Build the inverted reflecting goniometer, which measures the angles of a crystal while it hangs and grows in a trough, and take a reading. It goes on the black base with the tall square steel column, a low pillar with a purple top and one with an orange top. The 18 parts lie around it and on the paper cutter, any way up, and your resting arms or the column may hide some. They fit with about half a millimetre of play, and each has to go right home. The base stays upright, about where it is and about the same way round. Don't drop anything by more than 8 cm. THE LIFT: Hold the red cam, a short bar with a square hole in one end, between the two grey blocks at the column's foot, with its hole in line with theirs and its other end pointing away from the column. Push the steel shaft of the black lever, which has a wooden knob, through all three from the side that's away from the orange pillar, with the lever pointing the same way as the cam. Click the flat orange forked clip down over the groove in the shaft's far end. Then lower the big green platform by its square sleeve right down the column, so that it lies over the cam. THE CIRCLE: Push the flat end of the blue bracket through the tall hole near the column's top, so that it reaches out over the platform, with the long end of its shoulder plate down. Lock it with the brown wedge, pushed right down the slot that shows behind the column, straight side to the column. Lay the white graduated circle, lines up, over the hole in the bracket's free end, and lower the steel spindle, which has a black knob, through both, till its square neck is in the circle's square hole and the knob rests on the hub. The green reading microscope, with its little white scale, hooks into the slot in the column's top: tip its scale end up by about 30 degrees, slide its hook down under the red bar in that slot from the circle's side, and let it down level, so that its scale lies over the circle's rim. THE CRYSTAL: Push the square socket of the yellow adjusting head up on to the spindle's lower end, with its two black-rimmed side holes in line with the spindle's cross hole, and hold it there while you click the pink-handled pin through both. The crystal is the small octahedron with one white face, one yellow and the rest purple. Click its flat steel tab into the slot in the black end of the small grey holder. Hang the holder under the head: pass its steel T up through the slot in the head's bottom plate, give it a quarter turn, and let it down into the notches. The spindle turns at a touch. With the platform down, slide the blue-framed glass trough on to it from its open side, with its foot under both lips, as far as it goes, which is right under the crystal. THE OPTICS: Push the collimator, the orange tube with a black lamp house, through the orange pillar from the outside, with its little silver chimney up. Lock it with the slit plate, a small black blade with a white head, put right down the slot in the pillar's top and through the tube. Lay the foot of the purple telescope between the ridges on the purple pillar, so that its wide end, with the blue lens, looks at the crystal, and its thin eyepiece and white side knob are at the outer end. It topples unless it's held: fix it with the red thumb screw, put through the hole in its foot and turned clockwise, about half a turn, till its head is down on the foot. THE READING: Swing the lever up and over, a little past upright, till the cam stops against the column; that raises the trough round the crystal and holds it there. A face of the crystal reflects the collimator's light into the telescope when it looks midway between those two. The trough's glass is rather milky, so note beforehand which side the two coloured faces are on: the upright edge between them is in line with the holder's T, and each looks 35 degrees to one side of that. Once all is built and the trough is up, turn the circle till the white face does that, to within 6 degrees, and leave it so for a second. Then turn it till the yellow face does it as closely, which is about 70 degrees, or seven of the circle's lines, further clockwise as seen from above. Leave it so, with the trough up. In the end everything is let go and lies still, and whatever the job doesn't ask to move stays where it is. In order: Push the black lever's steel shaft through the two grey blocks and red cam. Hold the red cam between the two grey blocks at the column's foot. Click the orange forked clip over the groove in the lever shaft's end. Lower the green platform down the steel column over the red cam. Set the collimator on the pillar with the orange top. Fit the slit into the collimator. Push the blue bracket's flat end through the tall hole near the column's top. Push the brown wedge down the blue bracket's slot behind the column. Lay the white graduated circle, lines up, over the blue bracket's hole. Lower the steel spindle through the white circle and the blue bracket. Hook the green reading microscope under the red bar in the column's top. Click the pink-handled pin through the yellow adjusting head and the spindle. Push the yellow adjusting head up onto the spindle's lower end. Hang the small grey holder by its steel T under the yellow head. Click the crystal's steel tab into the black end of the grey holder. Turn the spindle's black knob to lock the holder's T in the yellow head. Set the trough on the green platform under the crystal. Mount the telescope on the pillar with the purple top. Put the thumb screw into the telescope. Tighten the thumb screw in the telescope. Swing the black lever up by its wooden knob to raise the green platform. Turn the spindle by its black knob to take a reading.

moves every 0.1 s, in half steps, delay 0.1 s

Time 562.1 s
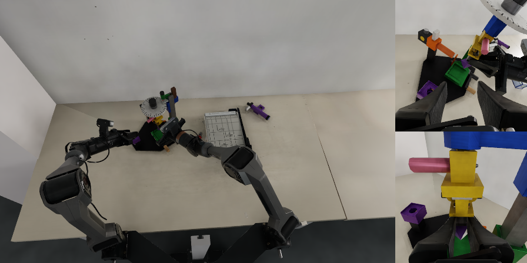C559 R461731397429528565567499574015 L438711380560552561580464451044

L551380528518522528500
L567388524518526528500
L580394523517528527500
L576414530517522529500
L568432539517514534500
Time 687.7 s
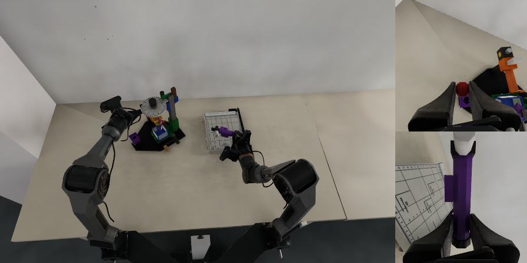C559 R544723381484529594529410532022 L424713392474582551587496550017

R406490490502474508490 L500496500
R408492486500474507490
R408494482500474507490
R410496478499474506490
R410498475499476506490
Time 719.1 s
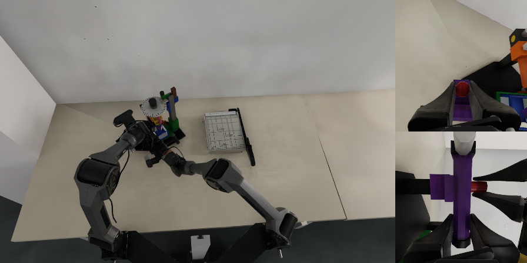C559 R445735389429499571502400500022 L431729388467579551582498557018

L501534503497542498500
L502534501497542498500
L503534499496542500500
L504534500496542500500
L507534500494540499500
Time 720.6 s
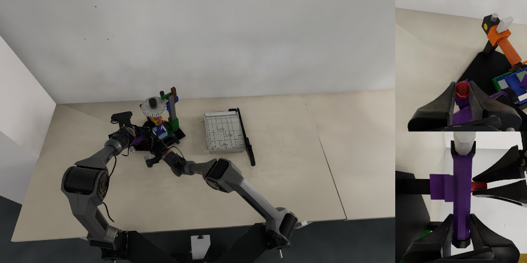C559 R445735389429499571502400500022 L431729389487579560598499522018

L504536493493500496500
L506534494493500496500
L504534493493500496500
L504528493493502496500
L503520495493502496500
L505512496493502496500
L503504495495500497500
L501506494495498497514
L500508496497498498509
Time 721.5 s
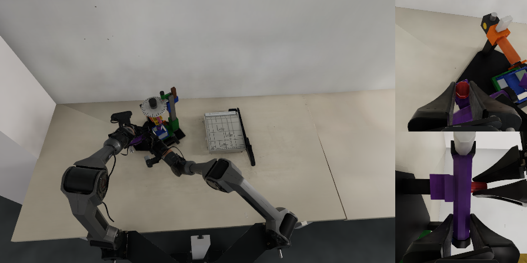C559 R445735389429499571502400500022 L431729389488580559598499521022

L501504498
hold
hold
hold
hold
hold
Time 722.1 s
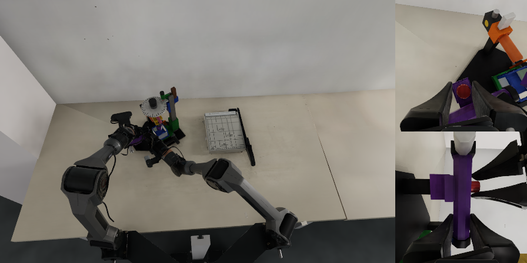C559 R445735389429499571502400500022 L431730388488580558598499521027

hold
hold
hold
hold
L500502500500484500500
L499504497499470497500
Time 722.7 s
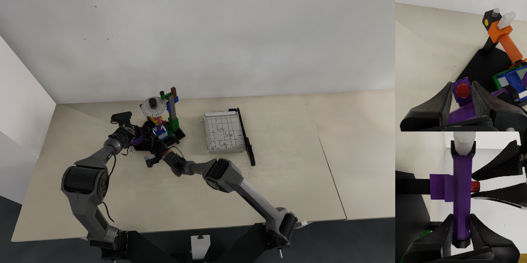C559 R445735389429499571502400500022 L431730388488581558597498523027

L500504496499458497500
L499504497500456500500
L499504497500454500500
L498504496500454500500
L496502495499454502500
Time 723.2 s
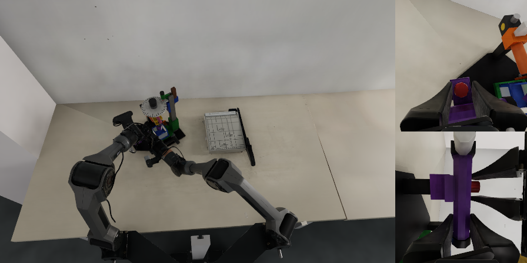C559 R445735389429499571502400500022 L432732388473581551586496551027

L494502494501454503500
L494502494501454503500
L496502495501454503500
L496498495501468503494
L497498493499482502494
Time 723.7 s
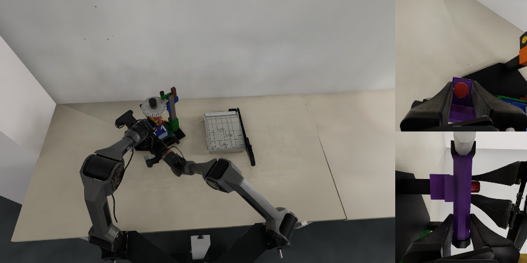C559 R445735389429499571502400500022 L431733389458581541568497574024

L499498495500492500488
L499498497500496500488
L499498497500498500490
L499498497499498502494
L499498497499498502494
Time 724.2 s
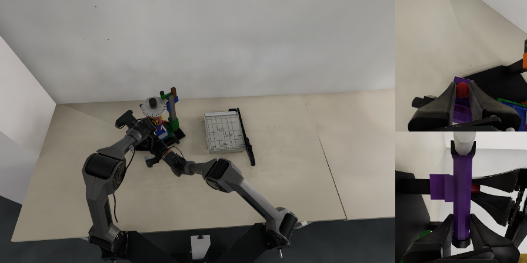C559 R445735389429499571502400500022 L431733388457581540566497575017

L499498497499498502494
L499498497500498500504
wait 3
L501502498501516503500
L500504500501532503500
L500504500501544503500
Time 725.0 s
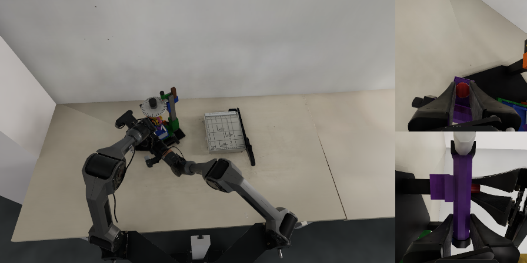C559 R445735389429499571502400500022 L431733388459581542569497572017

L502504501501550503500
L503504499499552502500
L503504499499552502500
L504506500501554503500
L504506500501552503500
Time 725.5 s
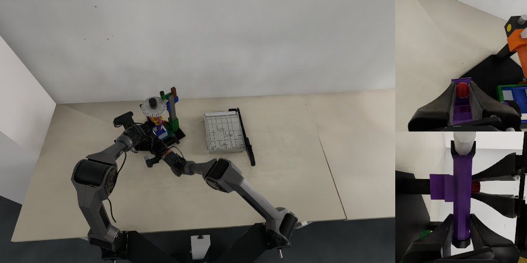C559 R445735389429499571502400500022 L431732388473581553588498548017

L504504500502552501500
L504504500500552500500
L504504500500546500500
L503504499502538501500
L503504499502532501500
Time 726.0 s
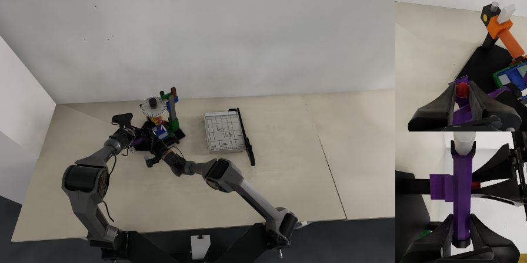C559 R445735389429499571502400500022 L432732388493581558599498514017

L503506499502530501500
L503506499502530501500
L501506498502528501500
L500506500502528501500
L498506499502528501500
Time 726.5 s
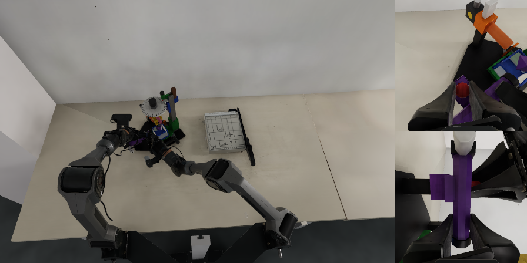C559 R445735389429499571502400500022 L432732388505581558600498496017

L499506497501528503500
L501506498501528503500
L500506500501534503500
L501506498501542503500
L503506499499546502500
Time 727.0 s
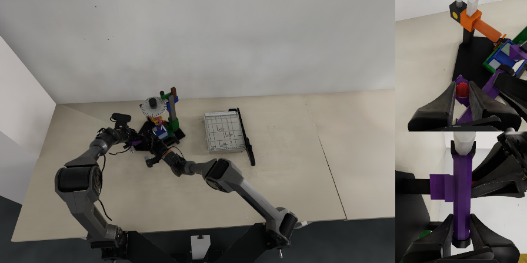C559 R445735389429499571502400500022 L432732387518581556596498471017

L503506499499548502500
L503506499500548500500
L502506497500550500500
L504506498499550502500
L504504498499550502500
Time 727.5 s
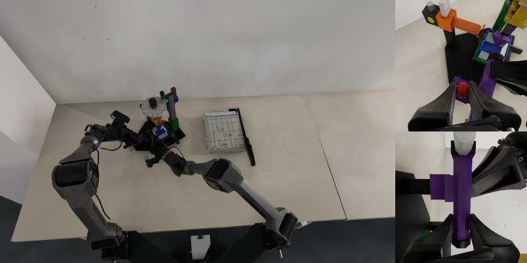C559 R445735389429499571502400500022 L432733387537581547580498440018

L501504498501548503500
L501504498501550503500
L501504498501550503500
L501504498501550503500
L501504498502542501500
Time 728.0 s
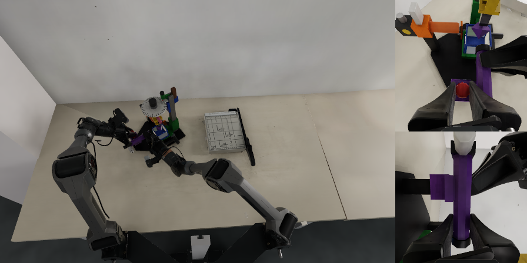C559 R445735389429499571502400500022 L432733387549581533558498418018

L501504498502534501500
L500504500500520500500
L500504500500510500500
L500504500
hold
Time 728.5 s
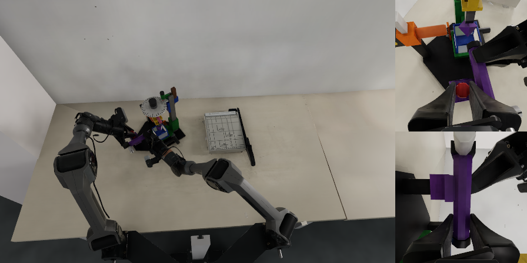C559 R445735389429499571502400500022 L432733386554581524542498409018

L499504502
L500504500
hold
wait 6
L499504502500500500514
L499504502500500500509
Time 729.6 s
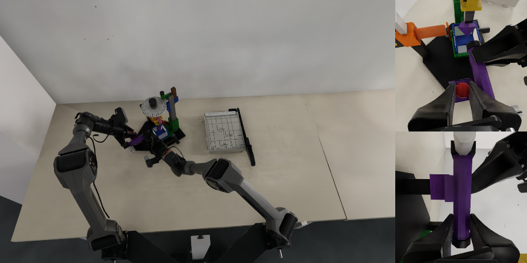C559 R445735389429499571502400500022 L432733386554581523541498409020

L499500502500484500500
L499490502500466500500
L499488502501454498500
L500484504503450499500
L500484507503450499500
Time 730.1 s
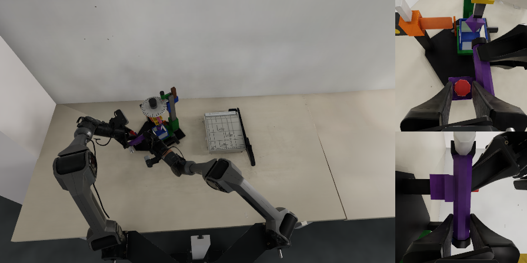C559 R445735389429499571502400500022 L432735386549581532558497419027

L499484506503448499500
L499484506503448499500
L497484505504448498500
L497484505504448498500
L498484503504448498500
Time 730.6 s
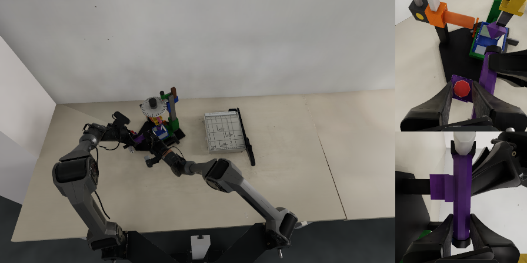C559 R445735389429499571502400500022 L432735387535582546582497443027

L498484503504448498500
L498484503504448498500
L496484502504456500500
L496484502504464500500
L497484501504468500500
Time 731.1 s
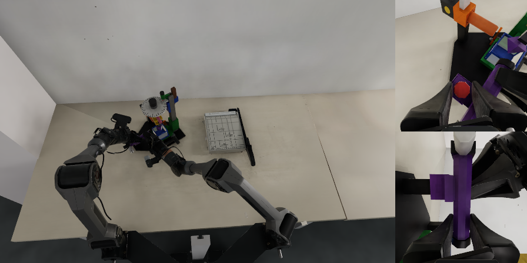C559 R445735389429499571502400500022 L432735387518582555596497473026

L497484501504470500500
L497484501504472500500
L499484502504472500500
L499484502504472500500
L501484503504472500500
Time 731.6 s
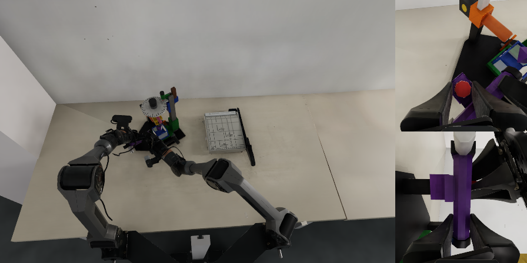C559 R445735389429499571502400500022 L432735387506582557600497493026

L502484501504474500500
L502484501505474499500
L500484500505474499500
L500486500504472500500
L500486500504472500500
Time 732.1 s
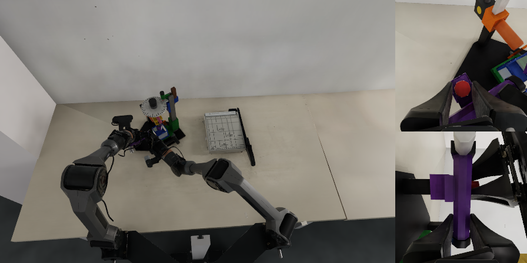C559 R445735389429499571502400500022 L432735387495582557599498512026

L499486502504472500500
L497486505503466499500
L497486505503458499500
L496488502503464499500
L496488502504472500500
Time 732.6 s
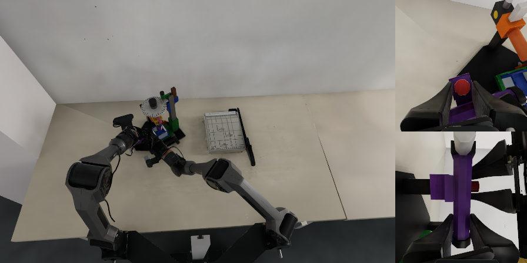C559 R445735389429499571502400500022 L432735387481582554593498536026

L496488502503486502494
L498488503503494502494
L500488504503498502488
L499488506503498502488
L499488506503500502490
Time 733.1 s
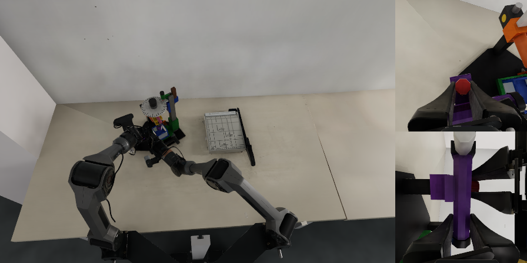C559 R445735389429499571502400500022 L432735387478582553591497541018

L499488506503500502494
L500488504503500502494
L500488504503500502494
L500488504503500502504
L500488504
L500488504
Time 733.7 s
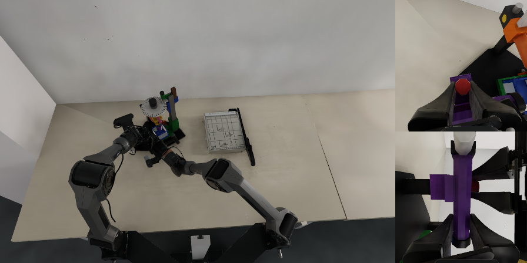C559 R445735389429499571502400500022 L432735387478582553591498542018

L500488504
L500490504
L500490504
L498490503
L498492503
L500492504
L500490504
L500490504
L500492504
L500490504
L500490504
L500498504503516499500
L501504503503530499500
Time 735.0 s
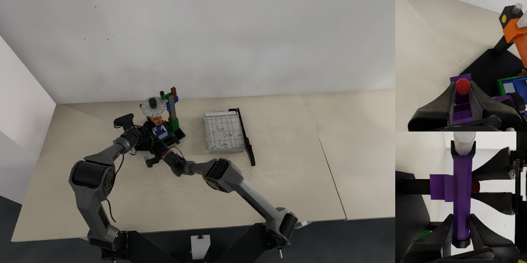C559 R445735389429499571502400500022 L432734387477581553591498541018

L502504501503530499500
L502502504503528499500
L502504504503526499500
L502506504503530499500
L502508504502530497500
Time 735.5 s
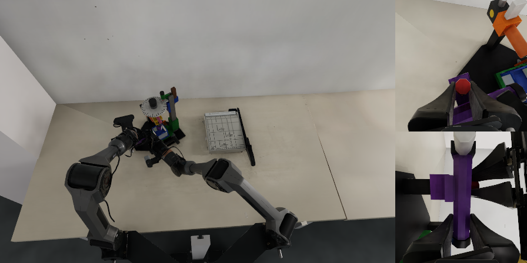C559 R445735389429499571502400500022 L432735387486581557597500524018

L502506504502530497500
L502506504504530498500
L502506504504530498500
L501506505503528499500
L502506504503528499500
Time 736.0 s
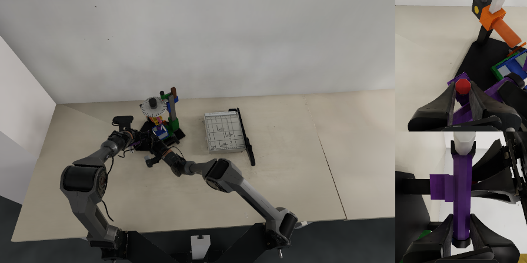C559 R445735389429499571502400500022 L432735387499581558600499504018

L500506504503526499500
L500506504504528500500
L501506503502526501500
L501506503502526501500
L502506504502526501500
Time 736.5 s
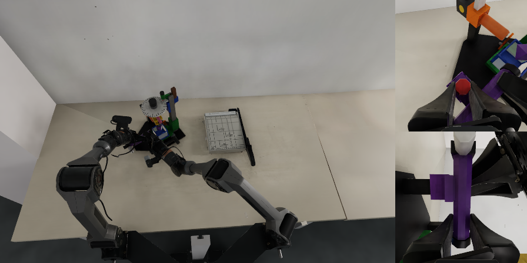C559 R445735389429499571502400500022 L432735387512581557598498482018

L502506504502518501500
L502506504501508498500
L501506503
L501506503
L502506504
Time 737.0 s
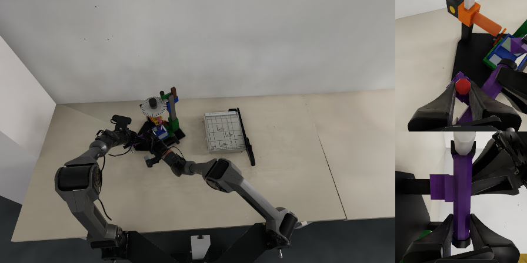C559 R445735389429499571502400500022 L432735387517581557596499474018

L502506504
L501506503
L502506504
L502506504
L501506503
L502506504
L502506504
L501506503
L502506504500516500500
L502506504500532500500
L503506502500544500500
L505506503500548500500
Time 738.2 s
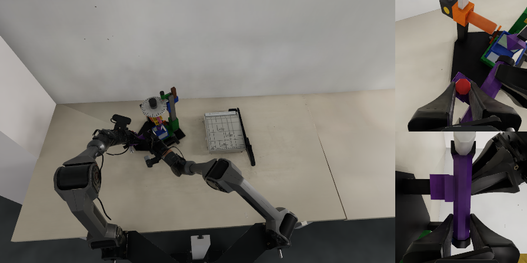C559 R445735389429499571502400500022 L432735386524581554592499460018

L506506501500548500500
L506506501500548500500
L506506501500548500500
L506506501500550500500
L506506501500550500500
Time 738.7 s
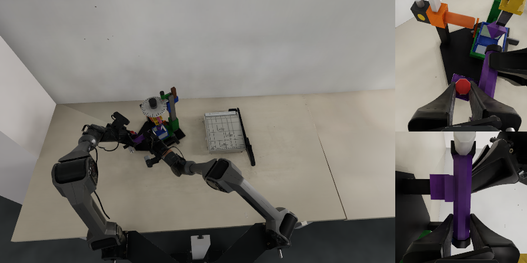C559 R445735389429499571502400500022 L431735386541581542573498432018

L506506501500548500500
L507506500500548500500
L507506500502548501500
L507506500501536498500
L507506500501524498500
